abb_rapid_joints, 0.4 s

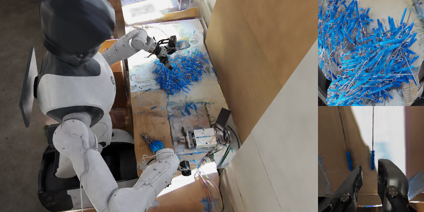R joints 18 -27 -47 -112 23 40 42, 305 -303 37, -1 0 -100, 3 -100 0, 19. L joints 88 -75 -111 -118 58 -24 -65, 455 341 186, 78 -21 -59, -27 -96 -1, 120. Camera 239 -619 1202, 7 54 -84, 99 -13 0
T_ROB_R: MoveAbsJ [18.3,-27.3,-46.6,-112.3,22.8,40.1,42.1], vmax, fine, tool0;
T_ROB_R: g_MoveTo 18.9;
T_ROB_L: MoveAbsJ [88.3,-75.0,-110.5,-118.1,58.1,-24.5,-64.6], vmax, fine, tool0;
T_ROB_L: g_MoveTo 120.2;

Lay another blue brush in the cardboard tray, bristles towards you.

T_ROB_R: MoveAbsJ [24.8,-39.1,-47.8,-117.4,12.1,26.5,51.2], vmax, fine, tool0;
T_ROB_R: g_MoveTo 19.7;
